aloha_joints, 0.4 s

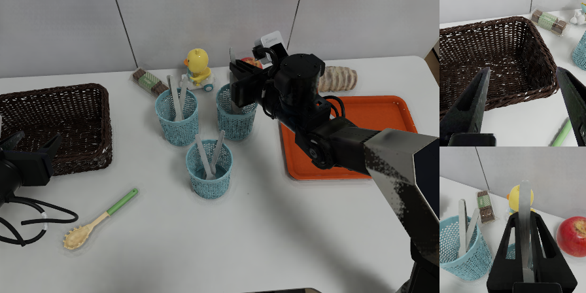R joints 28 117 -68 -35 4 7, 474 -72 193, 85 50 -19, 49 -87 -10, 9. L joints -9 77 -49 0 0 0, 329 274 207, 89 -16 -43, -17 -98 0, 59. Camera 30 -2 661, 49 -4 -87, -8 -100 0
[-0.165, 1.346, -0.847, 0.003, 0.003, 0.001, 0.65, 0.484, 2.035, -1.181, -0.610, 0.067, 0.130, 0.10]

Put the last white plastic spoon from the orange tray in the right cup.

[-0.165, 1.346, -0.847, 0.003, 0.003, 0.001, 0.66, 0.488, 2.108, -1.009, -0.831, 0.073, 0.127, 0.28]
